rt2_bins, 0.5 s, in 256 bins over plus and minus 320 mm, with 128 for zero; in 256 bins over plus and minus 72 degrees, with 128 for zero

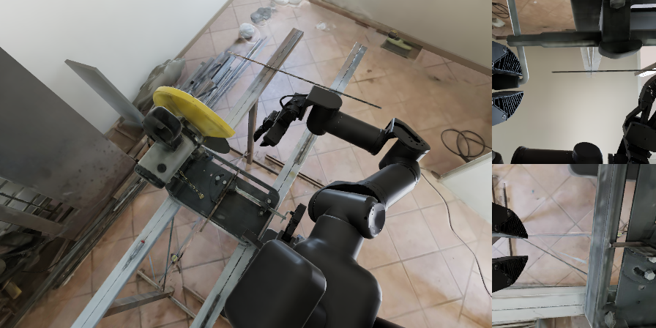R 330 -440 97, 33 26 -91, 94 0 35, 21. L 66 -276 119, 0 -100 -8, 0 -8 100, 19. Camera 134 -17 1025, 19 -31 -93, -85 -53 0

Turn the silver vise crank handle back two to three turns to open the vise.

0 128 128 128 128 128 128 202 128 130 123 127 128 128 212
